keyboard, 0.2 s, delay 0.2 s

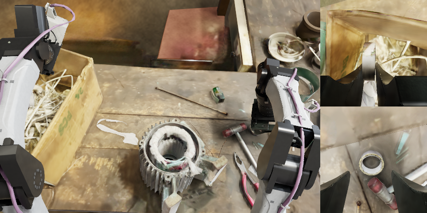R 349 789 370, 40 91 -12, -27 -1 -96, 66. L -333 621 473, -27 75 60, 89 43 -13, 16. Camera 839, 2 88 48, 100 -2 0

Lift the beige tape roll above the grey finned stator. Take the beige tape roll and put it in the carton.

R> f19 x1 L> f15 x16
